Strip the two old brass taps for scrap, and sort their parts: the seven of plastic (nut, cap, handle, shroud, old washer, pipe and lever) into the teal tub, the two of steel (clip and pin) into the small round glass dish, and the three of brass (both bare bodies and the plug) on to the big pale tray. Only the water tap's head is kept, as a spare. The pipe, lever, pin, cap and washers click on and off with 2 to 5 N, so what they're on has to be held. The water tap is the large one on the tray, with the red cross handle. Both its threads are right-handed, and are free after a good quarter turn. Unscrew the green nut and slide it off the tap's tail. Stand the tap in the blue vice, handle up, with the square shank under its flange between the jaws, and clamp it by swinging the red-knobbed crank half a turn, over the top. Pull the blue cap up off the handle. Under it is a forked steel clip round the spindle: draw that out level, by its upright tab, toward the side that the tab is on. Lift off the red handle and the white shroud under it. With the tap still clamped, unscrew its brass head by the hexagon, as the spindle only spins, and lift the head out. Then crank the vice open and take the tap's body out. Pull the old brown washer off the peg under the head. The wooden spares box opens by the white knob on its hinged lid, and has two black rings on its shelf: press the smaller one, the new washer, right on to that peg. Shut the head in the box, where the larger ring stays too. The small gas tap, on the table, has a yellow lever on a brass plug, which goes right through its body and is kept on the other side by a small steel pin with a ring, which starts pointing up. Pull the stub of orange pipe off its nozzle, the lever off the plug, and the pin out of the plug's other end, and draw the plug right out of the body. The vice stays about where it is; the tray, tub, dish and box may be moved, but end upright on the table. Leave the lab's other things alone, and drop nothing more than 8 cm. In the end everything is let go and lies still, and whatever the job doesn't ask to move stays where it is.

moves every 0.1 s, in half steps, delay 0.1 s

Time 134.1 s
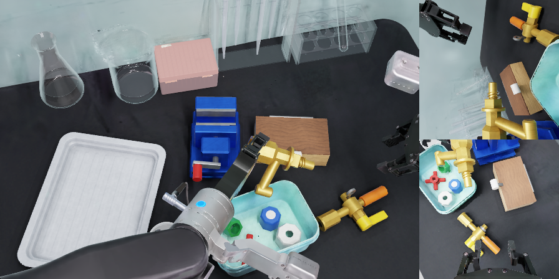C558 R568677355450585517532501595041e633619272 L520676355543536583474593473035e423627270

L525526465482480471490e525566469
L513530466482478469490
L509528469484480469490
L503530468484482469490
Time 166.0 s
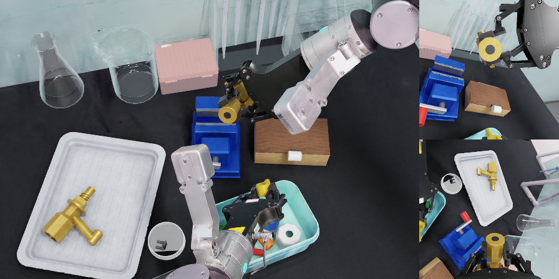C558 R507659363427568494438437547023e599593305 L521684343539547579586452486021e427648252

L487518490487520522490e486480516
L486518496485522522490e489480519
L484520502485520522490
L483524508491514517490
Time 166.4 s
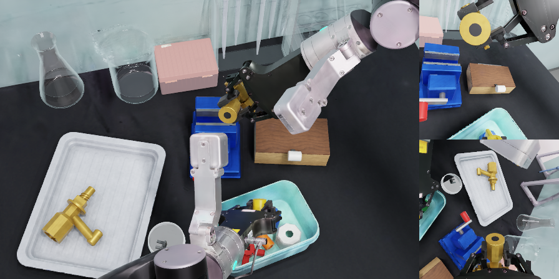C558 R507659363427568494438437547023e599593305 L519690339542564564591466475021e424643256

L489528506494510511490
L492532499495508509490
L496514501497504506490
L500512502
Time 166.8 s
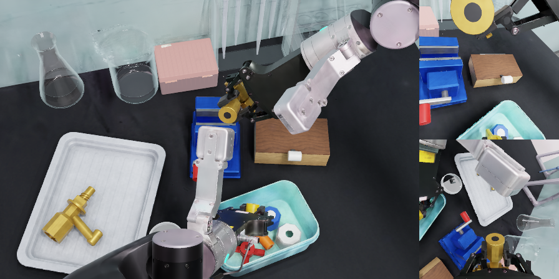C558 R507659363427568494438437547023e599593305 L517695339541569560591470471021e424642258

L502514502
L500518502
L500516500
L500516500
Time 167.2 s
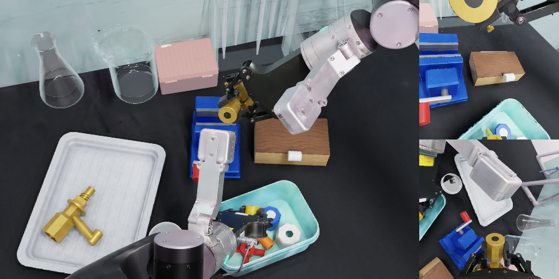C558 R507659363427568494438437547023e599593305 L517698340541569560591471471021e424642258

L500516500
L500514500
L500506500
hold
